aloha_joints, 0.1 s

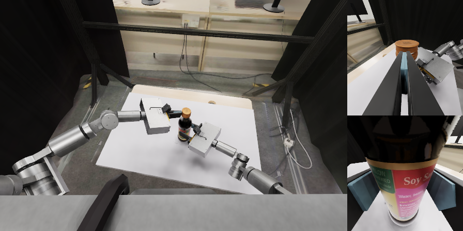R joints 119 -105 74 18 -54 40 -145, 496 -61 96, 58 80 -17, 81 -59 0, 61. L joints -115 -90 145 -78 -59 29 41, 494 -21 226, 29 -90 -34, -95 -31 1, 0. Torso joints 0. Base. Camera 76 -2 797, 58 0 -81, 0 -100 0
[-2.011, -1.569, 2.536, -1.357, -1.030, 0.503, 0.716, 0.00, 2.082, -1.832, 1.287, 0.307, -0.935, 0.690, -2.530, 0.74, 0.000, 0.000, 0.000, 0.000]

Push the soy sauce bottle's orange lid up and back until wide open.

[-2.019, -1.571, 2.540, -1.378, -0.993, 0.511, 0.666, 0.00, 2.078, -1.829, 1.278, 0.314, -0.945, 0.675, -2.524, 0.50, 0.000, 0.000, 0.000, 0.000]
